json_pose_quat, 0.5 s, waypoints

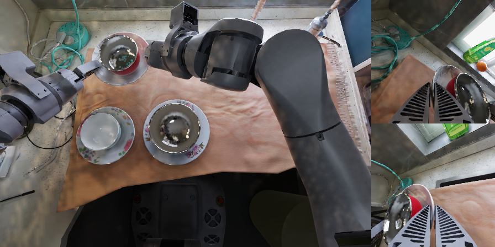R 662 66 92, 50 55 -67, 12 -81 -57, 8. L 628 229 88, 79 -19 -58, 23 -79 57, 8. Camera 345 -61 516, 24 3 -97, 2 -100 -2
{"right": {"position": [0.662, 0.066, 0.092], "rotation": [0.306, -0.913, 0.023, -0.268], "gripper": 0.008}, "left": {"position": [0.628, 0.229, 0.088], "rotation": [0.220, 0.857, 0.238, 0.402], "gripper": 0.008}}

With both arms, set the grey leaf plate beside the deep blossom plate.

{"right": {"position": [0.674, -0.110, 0.097], "rotation": [0.290, -0.912, 0.075, -0.281], "gripper": 0.000}, "left": {"position": [0.659, 0.054, 0.097], "rotation": [0.247, 0.868, 0.192, 0.387], "gripper": 0.000}}
